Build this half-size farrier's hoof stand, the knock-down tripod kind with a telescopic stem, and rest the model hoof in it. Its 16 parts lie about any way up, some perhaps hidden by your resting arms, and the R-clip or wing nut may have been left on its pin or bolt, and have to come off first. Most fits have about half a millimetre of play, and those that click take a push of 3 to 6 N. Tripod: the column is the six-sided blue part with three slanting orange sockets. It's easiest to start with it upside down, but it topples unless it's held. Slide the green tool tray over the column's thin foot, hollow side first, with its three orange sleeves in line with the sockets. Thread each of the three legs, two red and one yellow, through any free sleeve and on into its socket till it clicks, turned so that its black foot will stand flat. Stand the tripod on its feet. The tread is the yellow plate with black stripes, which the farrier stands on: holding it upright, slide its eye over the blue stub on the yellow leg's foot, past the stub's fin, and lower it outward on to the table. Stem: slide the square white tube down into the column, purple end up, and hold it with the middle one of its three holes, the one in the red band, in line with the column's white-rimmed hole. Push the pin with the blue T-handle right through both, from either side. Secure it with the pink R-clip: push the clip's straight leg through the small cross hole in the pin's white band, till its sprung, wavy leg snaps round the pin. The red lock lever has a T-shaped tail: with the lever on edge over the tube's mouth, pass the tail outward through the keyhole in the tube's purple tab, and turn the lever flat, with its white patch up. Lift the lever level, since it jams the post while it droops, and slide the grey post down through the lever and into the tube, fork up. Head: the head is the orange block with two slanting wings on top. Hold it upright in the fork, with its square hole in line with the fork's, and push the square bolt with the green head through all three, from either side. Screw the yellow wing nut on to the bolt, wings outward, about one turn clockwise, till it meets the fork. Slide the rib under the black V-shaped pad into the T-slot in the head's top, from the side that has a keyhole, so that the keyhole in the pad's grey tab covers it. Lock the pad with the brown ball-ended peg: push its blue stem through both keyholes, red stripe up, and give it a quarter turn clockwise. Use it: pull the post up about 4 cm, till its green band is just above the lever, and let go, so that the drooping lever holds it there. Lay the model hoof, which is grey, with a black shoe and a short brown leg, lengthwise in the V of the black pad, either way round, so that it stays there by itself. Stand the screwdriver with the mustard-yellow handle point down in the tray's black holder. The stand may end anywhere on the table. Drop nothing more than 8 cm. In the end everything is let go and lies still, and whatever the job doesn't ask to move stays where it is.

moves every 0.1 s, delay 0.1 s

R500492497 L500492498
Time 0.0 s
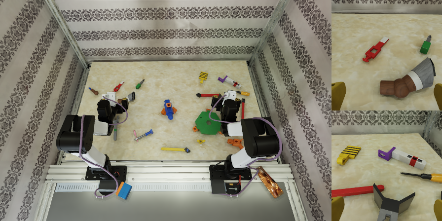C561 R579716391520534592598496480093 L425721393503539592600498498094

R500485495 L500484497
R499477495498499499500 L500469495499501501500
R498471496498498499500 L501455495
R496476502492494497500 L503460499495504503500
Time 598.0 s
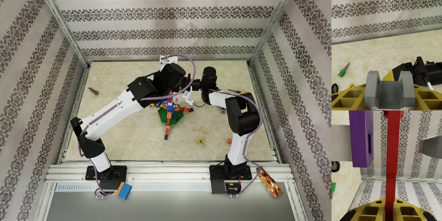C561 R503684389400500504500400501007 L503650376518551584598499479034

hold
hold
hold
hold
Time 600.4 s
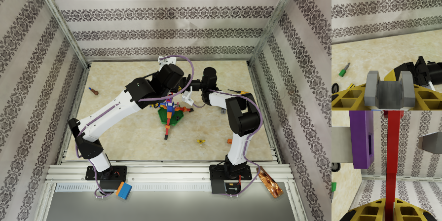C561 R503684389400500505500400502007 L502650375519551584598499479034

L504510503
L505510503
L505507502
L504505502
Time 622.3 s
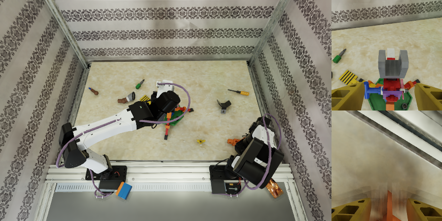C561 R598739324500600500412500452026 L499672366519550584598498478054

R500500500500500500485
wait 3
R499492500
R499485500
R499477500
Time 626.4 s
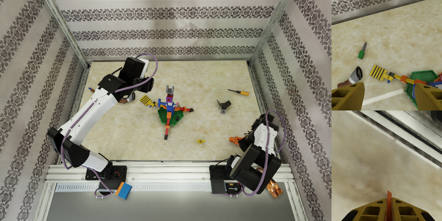C561 R598732324500600500413500451005 L472668384519570569596503471054

L494528527495499498500
L493530526494499498500
L490533527494499498500
L483539532493497498500
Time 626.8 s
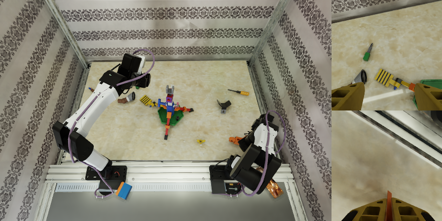C561 R598732324500600500413500451005 L467673393516571568597501476054

L488536526493498499500
L488538524493499499500
L486539524493499498500
L480543528492498498500
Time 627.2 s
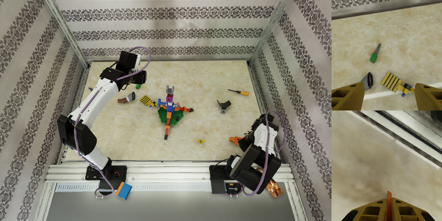C561 R598732324500600500413500451005 L461678401512573567598501482054

L483541523492499498500
L488545520492503499496
L490547520493506499500
L488553522492507499500
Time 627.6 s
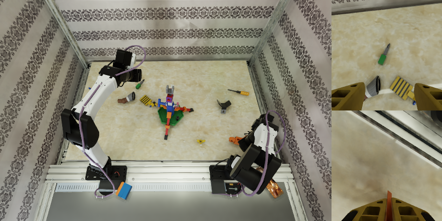C561 R598732324500600500413500451005 L454685408509575566599500487052

L491550517492507499500
L495554514492511500500
L498556512492515500500
L497562514492518500500
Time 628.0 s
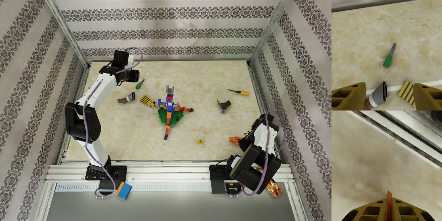C561 R598732324500600500413500451005 L450694413510577563598501482050

L498557511492515500500
L499557507493516499500
L501551505494516499500
L500549504495516498500
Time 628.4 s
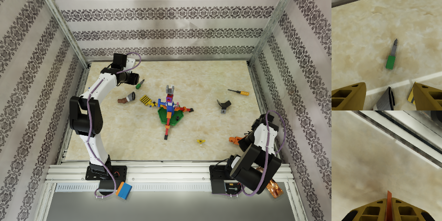C561 R598732324500600500413500451005 L448705418515580559596503471050

L499549503494514498500
L500546500494513498500
L502538498494510497500
L502536497495509497500
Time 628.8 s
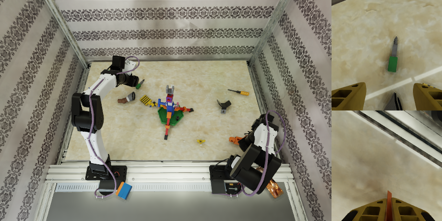C561 R598732324500600500413500451005 L447712420520580557592505461050

L501535496494508497500
L500537495494508497500
L499539494493507497500
L500539494493507497500
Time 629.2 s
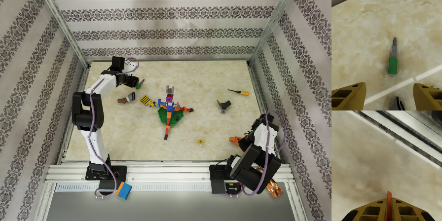C561 R598732324500600500413500451005 L446714421522580556590506457050

L500538494493507497500
L500536493493506496500
L500533492493505496500
L501531492493504496500
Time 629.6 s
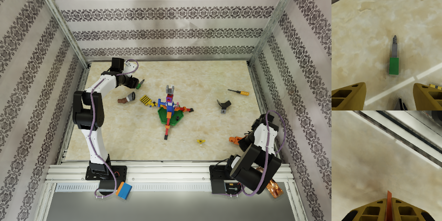C561 R598732324500600500413500451005 L446717422524580556588506454050

L502530492493504496500
L502530491493503496500
L501530491492503496500
L501527491493503497500
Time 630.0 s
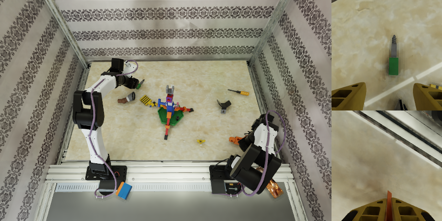C561 R598732324500600500413500451005 L446719422525580554588505452050

L501516495495502498500
L502504497
L502498499
L501497500
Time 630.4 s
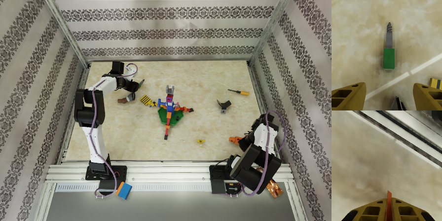C561 R598732324500600500413500451005 L446725420528582550587500451050

L500497500
L500498500
L500498500
L499498500
L500498500
L499498500
L499498500
L500498500
L500497501
L500497501
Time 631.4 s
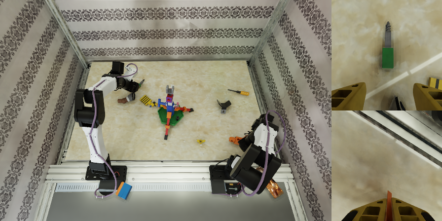C561 R598732324500600500413500451005 L446725419528582549587500450050

L500497501
L500497501
L500498501
L502505505
L504513509500499500500
L506522512499499500500
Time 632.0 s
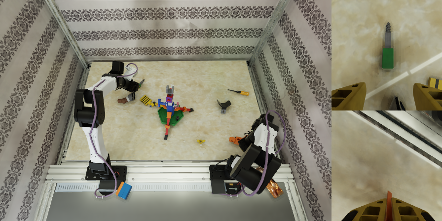C561 R598732324500600500413500451005 L446725420528582549587500450050

L506530514497498500500
L505527512
L506521512
L507515511
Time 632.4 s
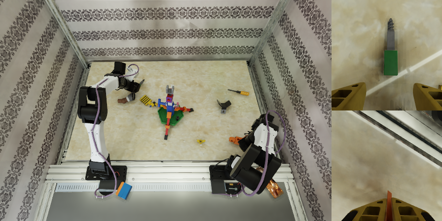C561 R598732324500600500413500451005 L447731422528584546587498450050

L507511511
L506512511502498500500
L506513511
L505513511502498500500
